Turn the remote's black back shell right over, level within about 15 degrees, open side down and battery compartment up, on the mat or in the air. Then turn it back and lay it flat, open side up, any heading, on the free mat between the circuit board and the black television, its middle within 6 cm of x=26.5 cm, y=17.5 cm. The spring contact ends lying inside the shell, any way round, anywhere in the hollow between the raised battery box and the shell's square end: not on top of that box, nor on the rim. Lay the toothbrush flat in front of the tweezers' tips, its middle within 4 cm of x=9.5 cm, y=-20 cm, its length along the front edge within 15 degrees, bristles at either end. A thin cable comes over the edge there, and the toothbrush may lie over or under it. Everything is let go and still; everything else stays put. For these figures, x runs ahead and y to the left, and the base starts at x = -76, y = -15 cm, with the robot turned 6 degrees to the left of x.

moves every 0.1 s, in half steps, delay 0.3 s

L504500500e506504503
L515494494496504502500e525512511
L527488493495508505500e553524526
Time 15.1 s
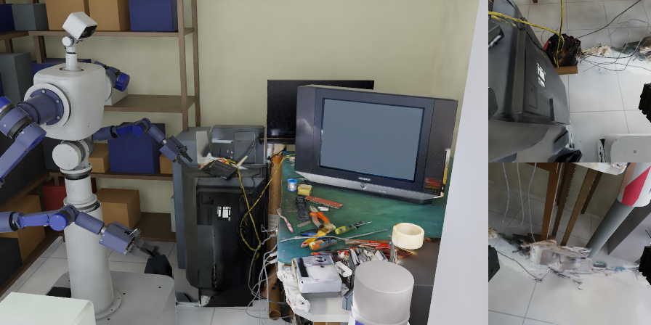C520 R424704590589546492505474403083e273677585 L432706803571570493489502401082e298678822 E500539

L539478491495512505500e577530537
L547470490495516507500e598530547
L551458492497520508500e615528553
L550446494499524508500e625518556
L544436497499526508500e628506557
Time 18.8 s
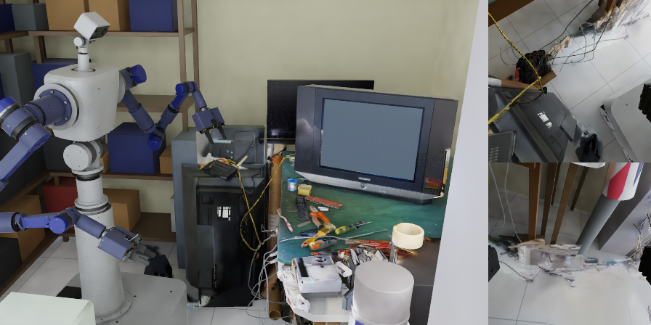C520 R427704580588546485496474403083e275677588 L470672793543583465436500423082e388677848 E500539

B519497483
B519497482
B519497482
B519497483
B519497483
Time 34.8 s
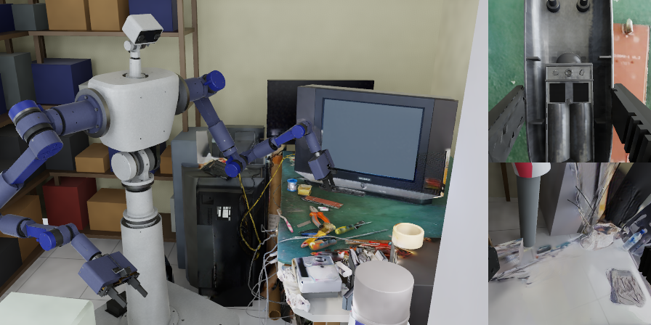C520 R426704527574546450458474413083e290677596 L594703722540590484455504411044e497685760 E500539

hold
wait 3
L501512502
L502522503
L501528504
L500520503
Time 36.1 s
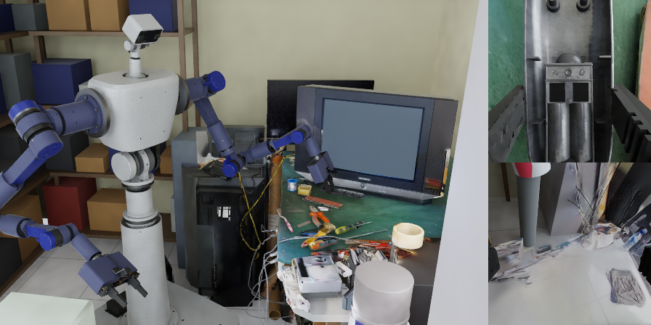C520 R426704527574546450458474413083e290677596 L595708727542590489455511411044e494686762 E500539

L500510500
L500508500
L498504501500500500514
L498502501500500500513
L500502500501500502506
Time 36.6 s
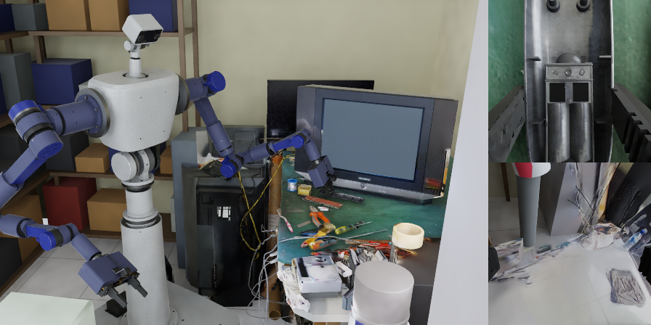C520 R426704527574546450458474413083e290677596 L595713727542590490455511411044e492687763 E500539

hold
hold
hold
L497488500
L494476499
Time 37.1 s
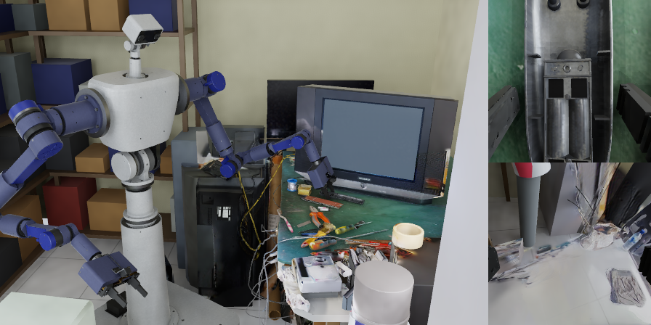C520 R426704527574546450458474413083e290677596 L595714728542590490455511411056e492687763 E500539

L493474500
L497484500
L499484498
L497476500
L497472500
L499484498
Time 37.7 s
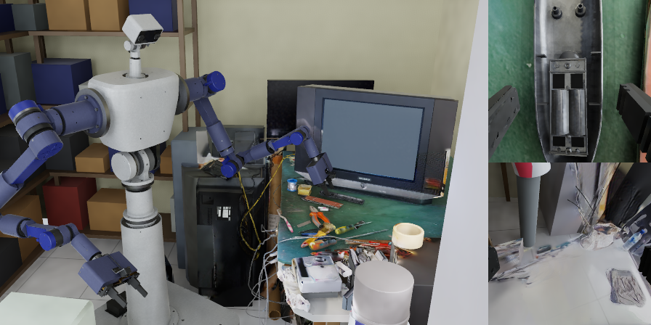C520 R426704527574546450458474413083e290677596 L593709728542590490455511411056e493686763 E500539

hold
hold
hold
hold
L476504456500516503500e495502489
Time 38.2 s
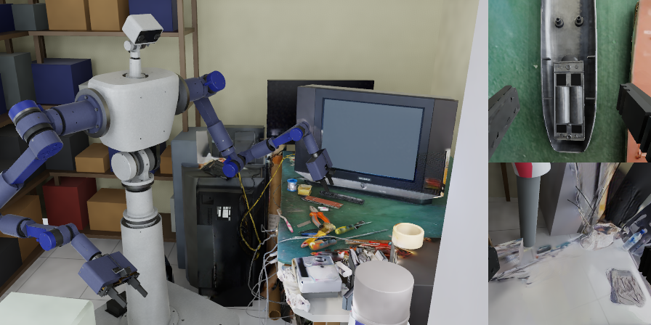C520 R426704527574546450458474413083e290677596 L593705727542590490455511411056e494686761 E500539

L410512348499552513500e488506457
L329512249500590520500e481506422
L275496224498610518500e475504407
L363492347499564508500e483502446
L376486389497554507500e483500453
L373484399499556506500e486498456
L434490446500526503500e492498476
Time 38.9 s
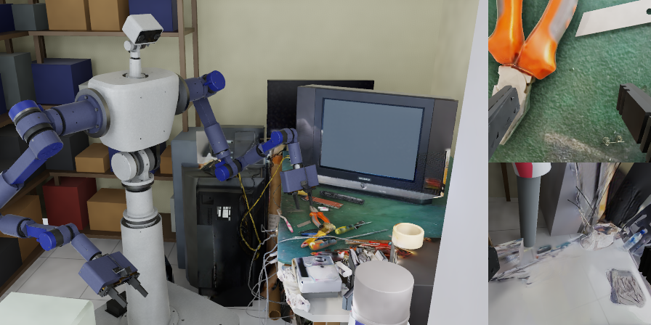C520 R426704527574546450458474413083e291677596 L558706680517594471410503456056e491687748 E500539

L489498491
hold
hold
hold
L501506502500500500494
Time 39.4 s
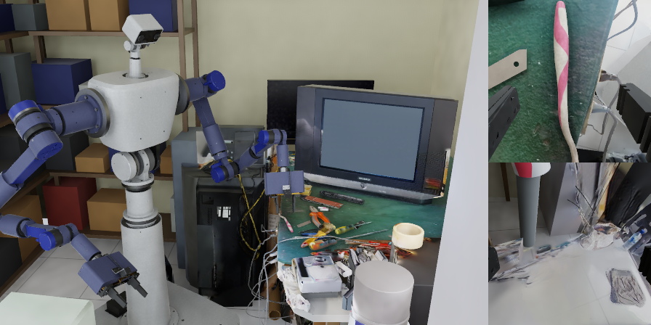C520 R426704527574546450457474413083e290677596 L540704665506594467402500482056e489687741 E500539

L502510503500500500494
L505516506500500500482
L506522508500498500484
L504528509500498500481
L503528508500500500487
L502524506500500500494
L501516504
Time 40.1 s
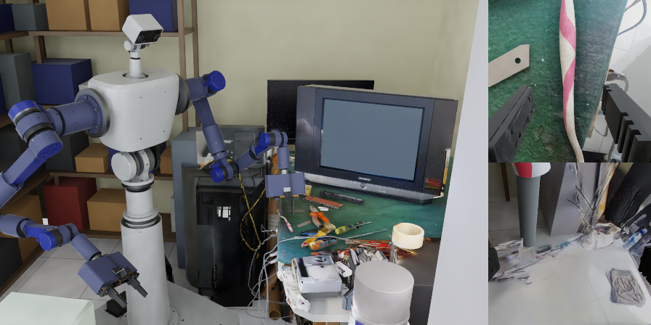C520 R426704527574546450457474413083e290677596 L541707666506594467402500481035e488687742 E500539

L501516502
L501518502
L500518503
L501510502
L501502502500500500473
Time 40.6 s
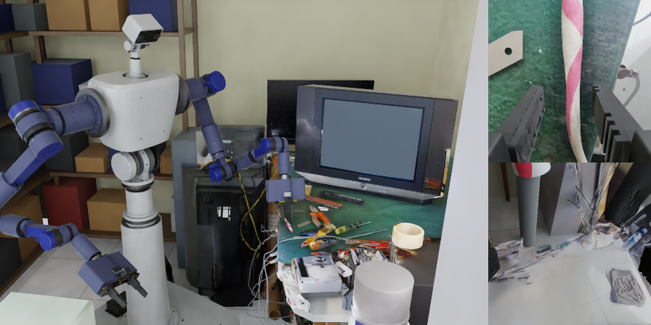C520 R426704527574546450457474413083e290677596 L542712667507594467402500481027e486688745 E500539

L500500500500500500473
L500500500500500500487
L500500500500500500493
L500500500500500500493
L500500500500500500493
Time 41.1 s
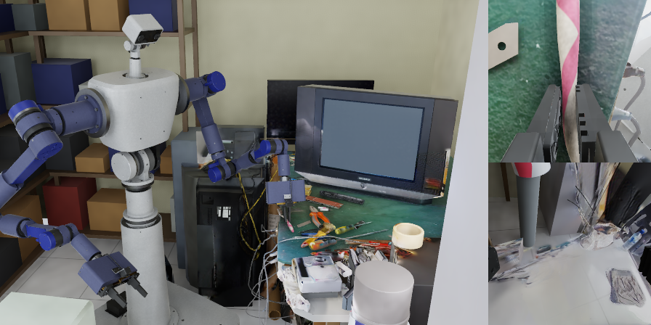C520 R426704527574546450457474413083e290677596 L542714667506594467402500481008e485688746 E500539

L500490500
L500478500
L500478500
L500478500
L500474500
L502476499
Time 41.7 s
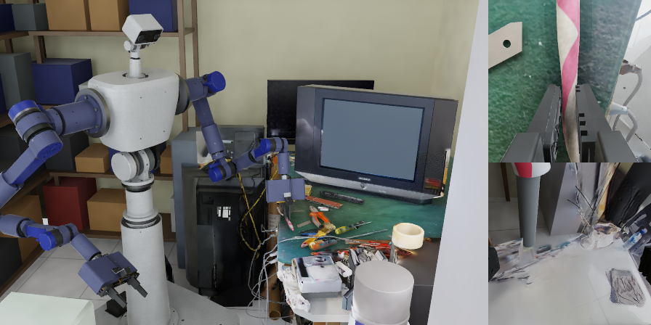C520 R426704527574546450457474413083e290677596 L542712668507594467402500481008e486688745 E500539

L502488499
hold
hold
hold
L494502465500510500493e508494480
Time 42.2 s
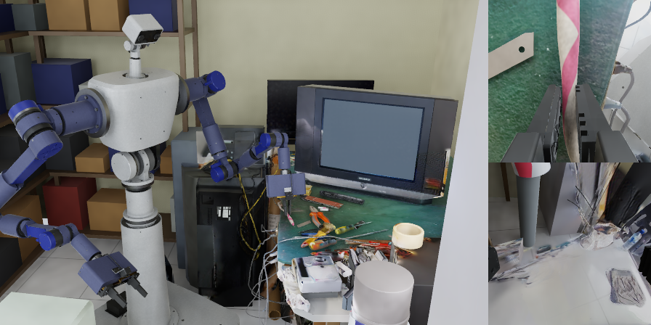C520 R426704527574546450457474413083e290677596 L542707668507594467402500481008e488687743 E500539

L483504394500534500493e529480437
L473502349500548500493e542464408
L478496380500538500493e534468424
L492494447500516500493e516484464
L499498488
hold
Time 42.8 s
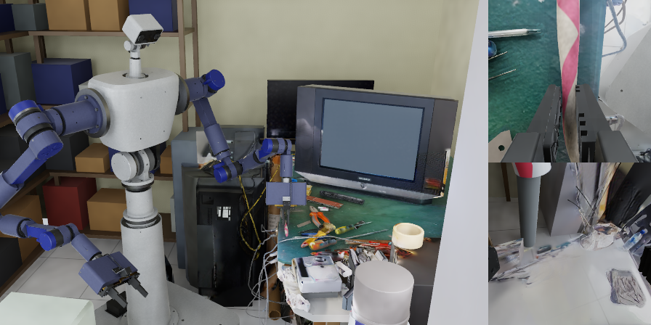C520 R426704527574546450458474413083e291677596 L538708646498594467400500505008e493683732 E500539

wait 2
L498510501
L500520500
L500516500
L500514500
L500518500
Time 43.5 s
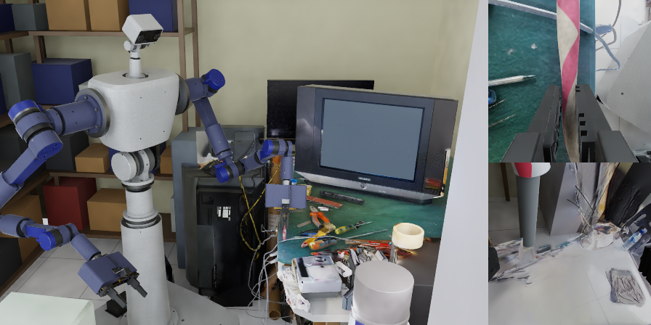C520 R426704527574546450457474413083e290677596 L537709641497594466400500509008e495681728 E500539

L498520501
L498512501
L500508500
L500506500
L500504500500500500514
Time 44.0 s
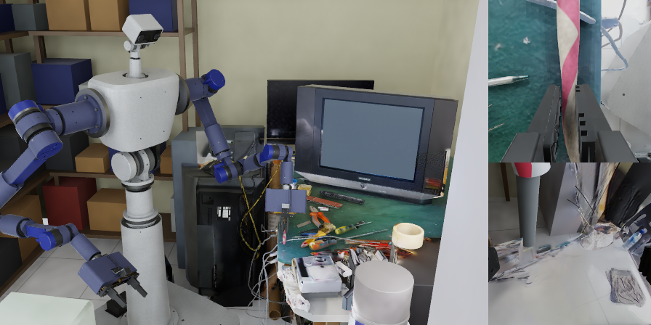C520 R426704527574546450457474413083e290677596 L537712641497594466400500509008e494682729 E500539

L500502500500500500514
L501500502500500500508
hold
hold
hold
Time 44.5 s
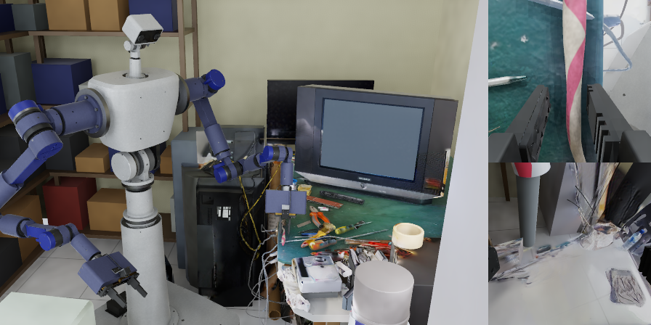C520 R426704527574546450457474413083e290677596 L537713641497594466400500509021e493682729 E500539

L500488500
L500476500
L500478500
L500478500
L500474500
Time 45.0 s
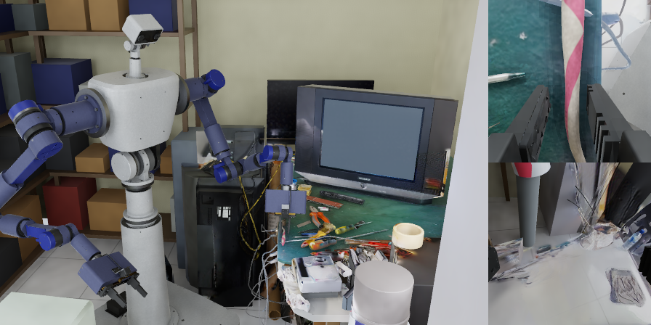C520 R426704527574546450457474413083e290677596 L537712642497594467400500509021e494682729 E500539

L499478498
L499488498
hold
hold
hold
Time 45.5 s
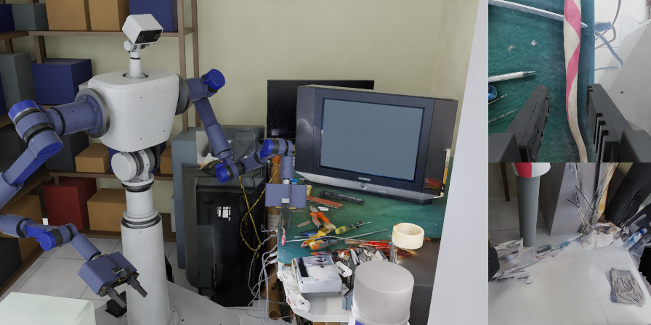C520 R426704527574546450457474413083e290677596 L537707642497594467400500509021e495681727 E500539

L502502506500504497500e502502506
L508504521504512495500e510500517
L514508544509524491500e519500530
L519508563511534487500e528498542
L520510579514542485500e533498555
L521510591518548484500e537494562
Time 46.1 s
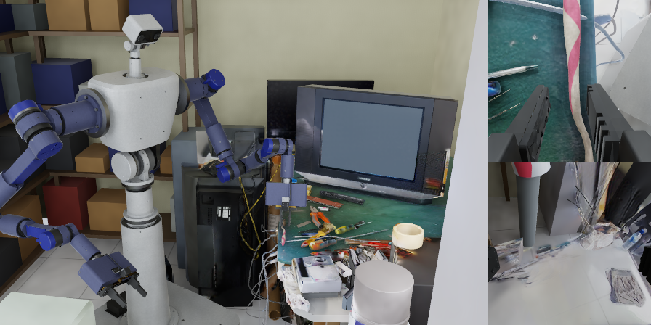C520 R426704527574546450457474413083e290677596 L538707645497595469401502517021e497681730 E500539

L522510598521552488500e539490563
L520508599520552490500e537488565
L516506597520550490500e532486565
L513506589520544493500e528486559
L511502576518538497500e524486550
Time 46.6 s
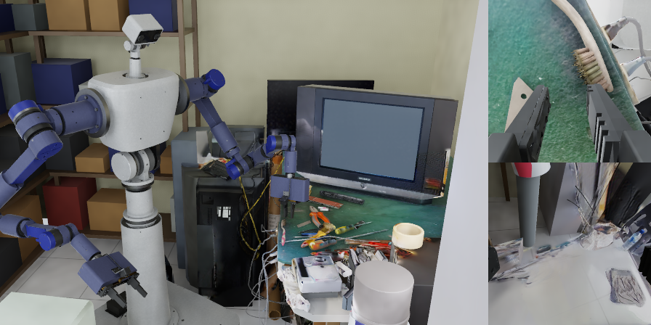C520 R426704527574546450457474413083e290677596 L543709667499599484420509559021e506679744 E500539

L506500560513530498500e517488537
L503500535507516500500e508494524
L502502513e504498509
hold
hold
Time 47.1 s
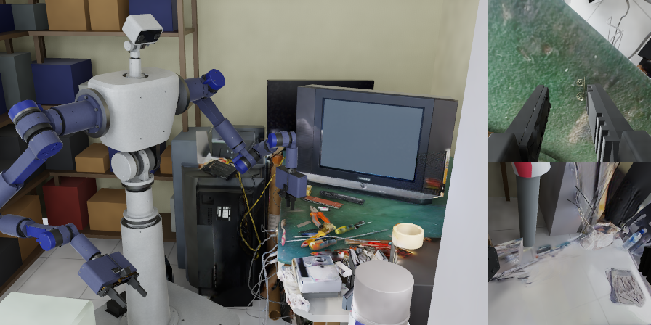C520 R426704527574546450457474413083e290677596 L546709687500600499446501584021e512676757 E500539

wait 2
L502512503
L504524505
L502526506
L501516504
L501514504
